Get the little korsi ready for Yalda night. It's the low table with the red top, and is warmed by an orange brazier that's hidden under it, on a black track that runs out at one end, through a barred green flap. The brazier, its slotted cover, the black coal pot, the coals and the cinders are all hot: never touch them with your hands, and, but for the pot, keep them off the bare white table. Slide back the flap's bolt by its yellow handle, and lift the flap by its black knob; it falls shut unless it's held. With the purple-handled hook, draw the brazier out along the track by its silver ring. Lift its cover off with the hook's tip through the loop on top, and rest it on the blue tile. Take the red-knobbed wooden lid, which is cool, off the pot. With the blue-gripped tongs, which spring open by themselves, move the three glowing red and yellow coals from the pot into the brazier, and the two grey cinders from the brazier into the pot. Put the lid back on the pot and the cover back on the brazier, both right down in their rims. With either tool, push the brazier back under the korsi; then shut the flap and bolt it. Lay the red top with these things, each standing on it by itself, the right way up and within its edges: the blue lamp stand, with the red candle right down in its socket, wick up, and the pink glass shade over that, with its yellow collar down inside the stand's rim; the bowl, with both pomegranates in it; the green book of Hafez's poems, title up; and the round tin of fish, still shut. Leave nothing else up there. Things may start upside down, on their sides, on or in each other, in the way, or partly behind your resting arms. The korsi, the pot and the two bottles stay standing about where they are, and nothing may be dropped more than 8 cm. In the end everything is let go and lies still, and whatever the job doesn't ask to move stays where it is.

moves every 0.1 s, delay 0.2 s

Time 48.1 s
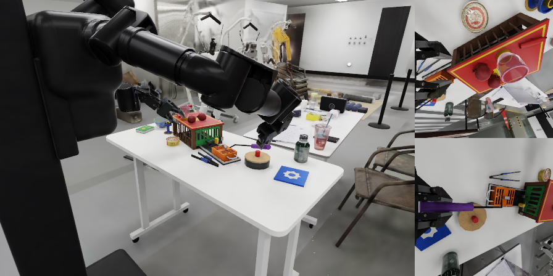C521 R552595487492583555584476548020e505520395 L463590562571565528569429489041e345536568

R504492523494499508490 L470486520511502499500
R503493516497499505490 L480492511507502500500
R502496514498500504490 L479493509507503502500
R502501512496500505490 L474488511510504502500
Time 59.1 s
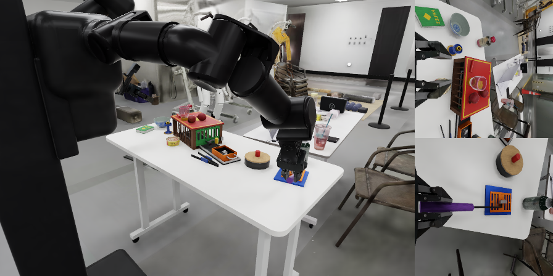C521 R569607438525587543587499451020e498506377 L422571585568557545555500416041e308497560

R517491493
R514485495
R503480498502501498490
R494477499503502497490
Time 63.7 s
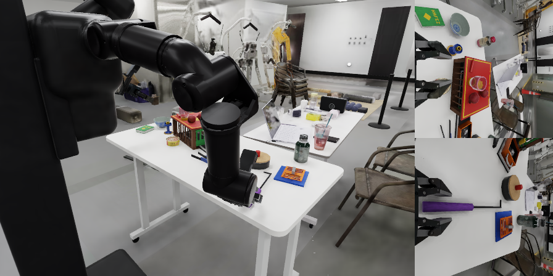C521 R534625439541564565585499447044e493515373 L422571585568557545555500416041e308497560

R495484503499500502500
R500486519498500502500
R507487532
R507490529500499500500
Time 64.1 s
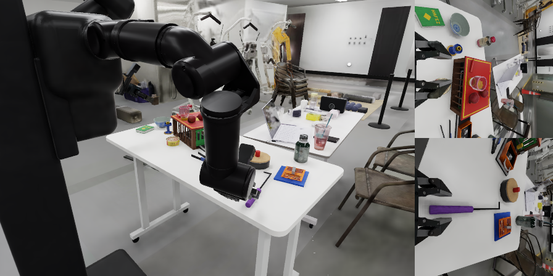C521 R532621440540567563585500447044e493510372 L422571585568557545555500416041e308497560

R508492529500500501500
R509494533499500501500
R510491540500500501500
R510491539
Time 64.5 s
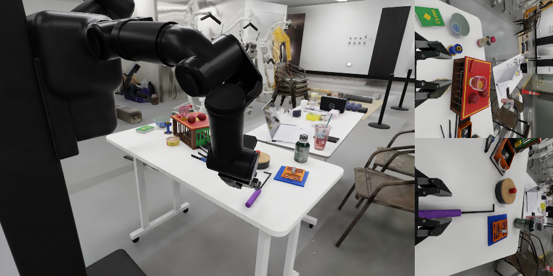C521 R536618452539569561585499447044e495510374 L422571585568557545555500416041e308497560

R509491540500500501500
R509492539499499501500
R510491540
R511492539500500500500
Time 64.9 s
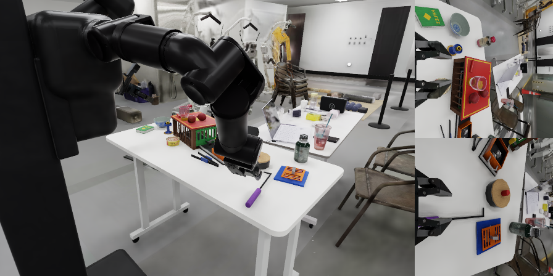C521 R540616467537571560585500448044e497515378 L422571585568557545555500416041e308497560

R510493538499500501500
R510491539499500501500
R511491540
R510491539500500501500
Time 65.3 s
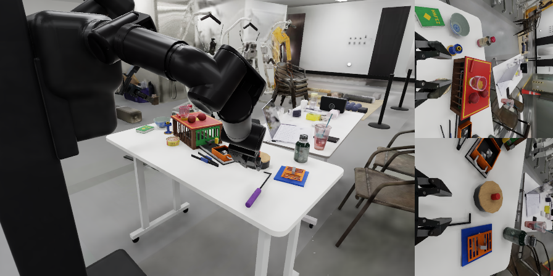C521 R544614481536573558585499448044e500520385 L422571585568557545555500416041e308497560

R510492538499500501500
R511491538
R509492535500500501500e503517525
R506495524e501512517
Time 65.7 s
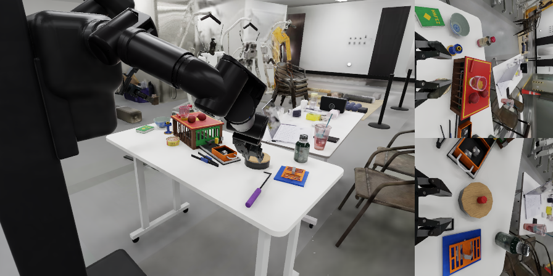C521 R548612495535575556585499448044e502526394 L422571585568557545555500416041e308497560

R504495520
R503498517499500501500
R503497517
R503497515
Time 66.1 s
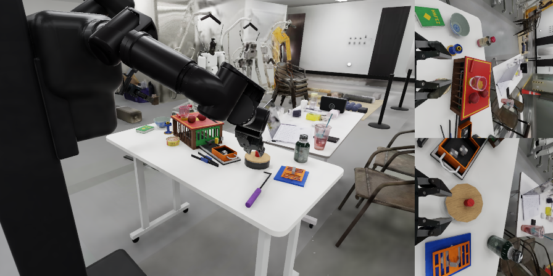C521 R549611501534576555585500448044e503529399 L422571585568557545555500416041e308497560

R502499511
R501499508
R501499507
R501499508499500501500
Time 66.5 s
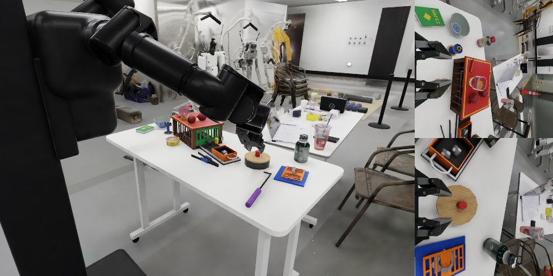C521 R551609506534576555585500448044e504530404 L422571585568557545555500416041e308497560

R502499509
R502498509
R500500505
R499501502
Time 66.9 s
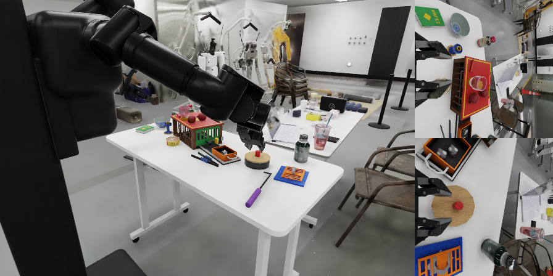C521 R552609508534577555585500448044e504531406 L422571585568557545555500416041e308497560

R499501501
hold
R499501501
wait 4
R501504503
R502507505
R504512509
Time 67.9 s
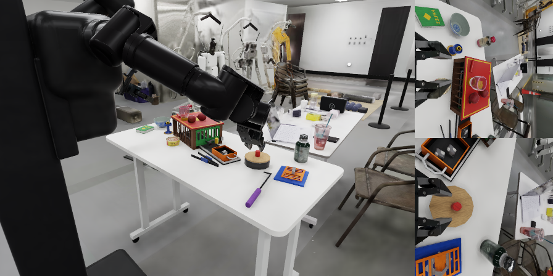C521 R552610509534577555585500448044e504531408 L422571585568557545555500416041e308497560

R506516512
R506517513
R505516512
R505511509
